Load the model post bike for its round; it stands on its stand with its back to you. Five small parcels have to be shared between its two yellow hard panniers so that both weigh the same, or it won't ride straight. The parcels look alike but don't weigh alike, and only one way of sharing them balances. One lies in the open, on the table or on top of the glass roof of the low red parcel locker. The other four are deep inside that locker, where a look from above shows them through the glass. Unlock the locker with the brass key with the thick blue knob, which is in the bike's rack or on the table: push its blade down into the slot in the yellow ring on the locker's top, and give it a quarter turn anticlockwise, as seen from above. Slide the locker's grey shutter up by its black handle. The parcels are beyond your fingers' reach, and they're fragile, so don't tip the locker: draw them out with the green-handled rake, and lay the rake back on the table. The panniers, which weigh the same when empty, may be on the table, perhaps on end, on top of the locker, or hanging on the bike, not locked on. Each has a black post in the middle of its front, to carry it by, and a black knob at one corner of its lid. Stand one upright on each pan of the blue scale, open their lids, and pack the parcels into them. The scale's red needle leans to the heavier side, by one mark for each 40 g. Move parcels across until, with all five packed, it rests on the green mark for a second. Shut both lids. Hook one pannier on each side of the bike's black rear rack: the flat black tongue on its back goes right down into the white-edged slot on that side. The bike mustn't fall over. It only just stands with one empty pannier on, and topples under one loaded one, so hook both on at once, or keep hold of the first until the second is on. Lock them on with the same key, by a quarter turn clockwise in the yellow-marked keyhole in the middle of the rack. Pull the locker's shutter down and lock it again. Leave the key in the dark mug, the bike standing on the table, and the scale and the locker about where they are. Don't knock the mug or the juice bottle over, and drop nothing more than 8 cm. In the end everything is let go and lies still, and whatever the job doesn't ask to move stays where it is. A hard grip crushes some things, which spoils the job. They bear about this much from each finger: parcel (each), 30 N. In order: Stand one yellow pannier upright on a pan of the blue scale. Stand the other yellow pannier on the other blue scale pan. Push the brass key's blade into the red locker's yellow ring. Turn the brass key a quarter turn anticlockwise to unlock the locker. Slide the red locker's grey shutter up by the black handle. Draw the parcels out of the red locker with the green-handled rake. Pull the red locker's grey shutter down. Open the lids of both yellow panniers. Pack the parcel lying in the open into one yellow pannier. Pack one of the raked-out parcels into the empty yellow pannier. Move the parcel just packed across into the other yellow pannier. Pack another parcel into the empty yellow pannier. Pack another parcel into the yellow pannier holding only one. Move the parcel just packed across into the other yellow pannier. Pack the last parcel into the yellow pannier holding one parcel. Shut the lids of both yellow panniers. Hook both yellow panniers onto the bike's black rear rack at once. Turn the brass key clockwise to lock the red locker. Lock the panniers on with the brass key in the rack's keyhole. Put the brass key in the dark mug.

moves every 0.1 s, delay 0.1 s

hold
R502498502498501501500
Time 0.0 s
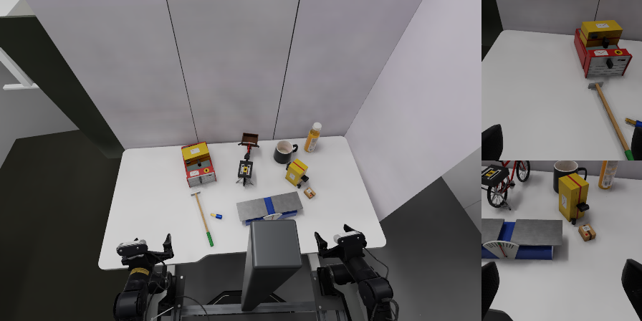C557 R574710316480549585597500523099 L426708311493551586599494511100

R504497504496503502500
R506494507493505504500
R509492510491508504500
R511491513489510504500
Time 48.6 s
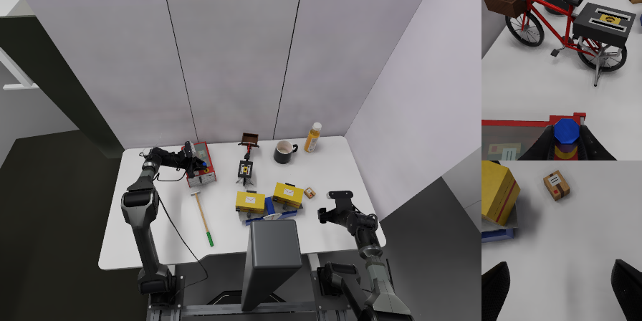C557 R584728339496586551600502506082 L459738399575563521527500404017

L501498500
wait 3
L501501500501500498490
L501502501501500497490
L501503500
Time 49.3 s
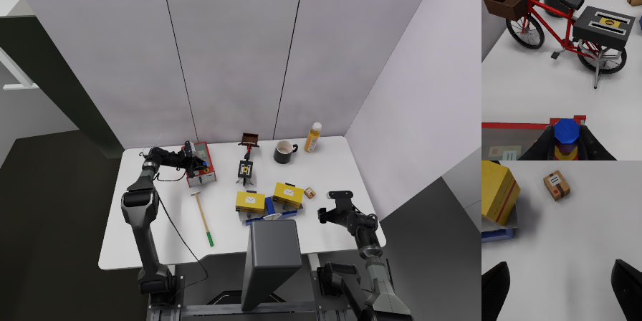C557 R584728339496586551600502506082 L460737399576561522527501404017

L500505499
L499506498
L499507497
L499510497
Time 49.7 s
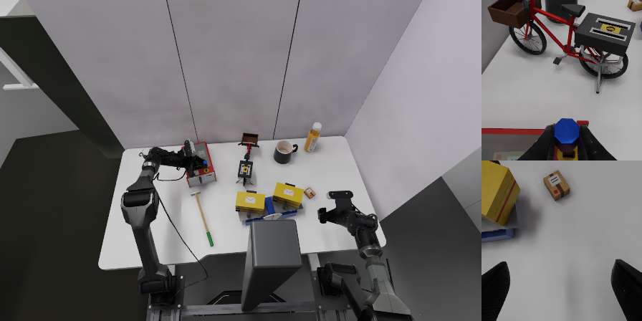C557 R584728339496586551600502506082 L460736400577560523527502404017

L499513497
L499514498
L499514499
L498514500
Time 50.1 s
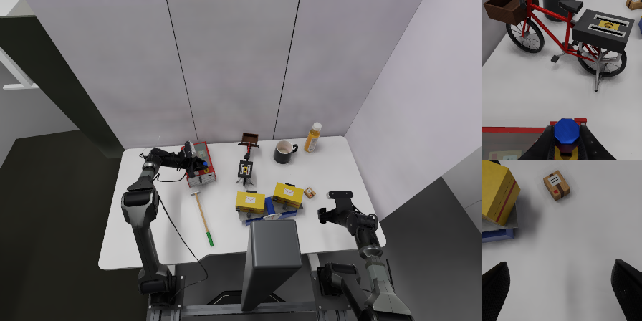C557 R584728339496586551600502506082 L460739399577560522526501404017

L498513500
L498514500
L498515501
L498514501
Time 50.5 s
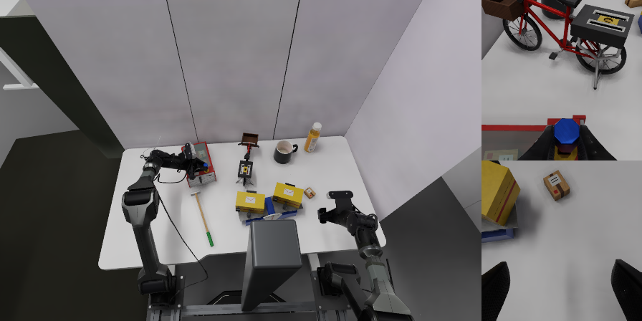C557 R584728339496586551600502506082 L460741399577560521526501404018

L498512500
L499511500
L499511500
L499510500
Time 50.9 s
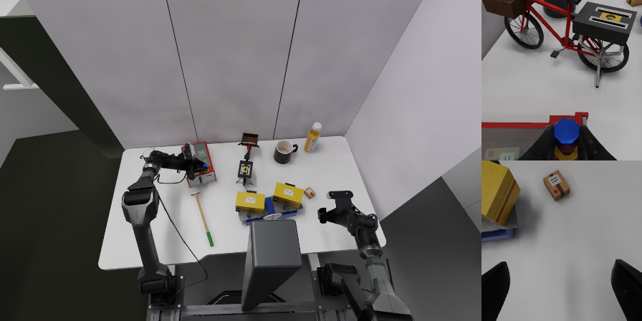C557 R584728339496586551600502506082 L460742399578559522527501404018

L499509500
L499508500
L500504500
hold
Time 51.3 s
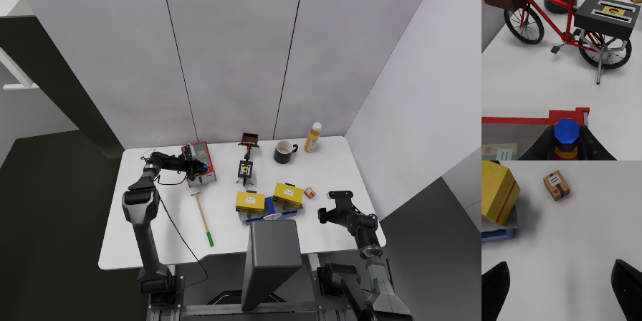C557 R584728339496586551600502506082 L460744399577560522528500404018

hold
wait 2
L500500500500500500514
L500500500500500500511
L500500500499500504508
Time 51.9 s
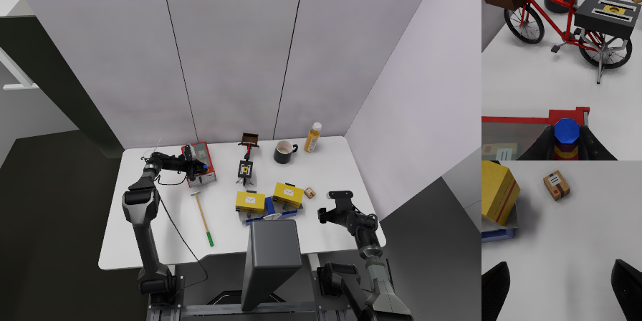C557 R584728339496586551600502506082 L459744399577560522528500404027

L501500500498500508500
L502499500497500513500
L503495502497500516500
L503491503498500517500
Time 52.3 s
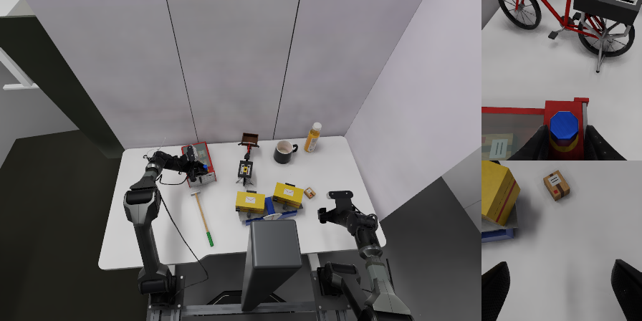C557 R584728339496586551600502506082 L460747398569570518527498404027

L503489504498500517500
L502489504499500514500
L501489504499499511500
L501489502500499506500
